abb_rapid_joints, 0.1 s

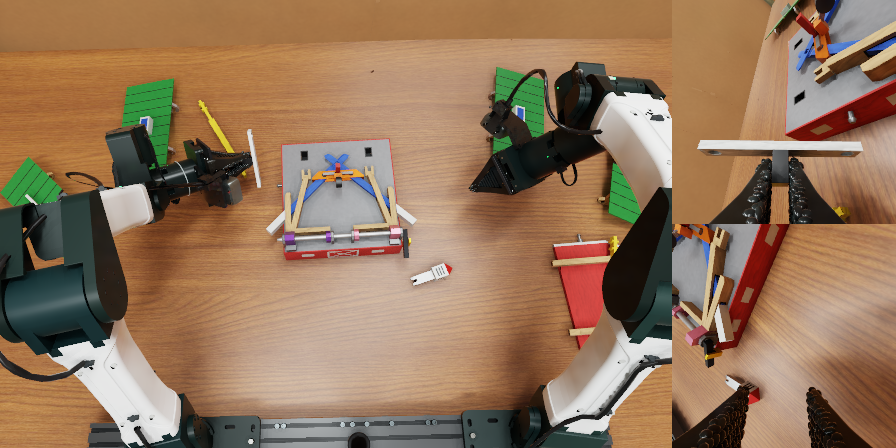R joints -8 118 92 -68 -34 -39, 383 -215 115, 1 55 -83, 48 -73 -48, 34. L joints 12 122 62 13 66 100, 450 187 88, 45 -84 -29, -62 -6 -78, 9. Camera 67 33 789, 35 0 -94, -2 -100 0
T_ROB_R: MoveAbsJ [-7.8,117.8,91.7,-68.4,-33.8,-38.8], vmax, fine, tool0;
T_ROB_R: g_MoveTo 34.3;
T_ROB_L: MoveAbsJ [11.6,122.2,61.6,12.6,66.2,99.9], vmax, fine, tool0;
T_ROB_L: g_MoveTo 9.1;

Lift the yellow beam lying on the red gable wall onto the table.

T_ROB_R: MoveAbsJ [-11.6,113.9,86.7,-66.0,-28.9,-36.0], vmax, fine, tool0;
T_ROB_R: g_MoveTo 34.5;
T_ROB_L: MoveAbsJ [13.8,124.0,66.0,4.9,68.8,108.8], vmax, fine, tool0;
T_ROB_L: g_MoveTo 0.0;
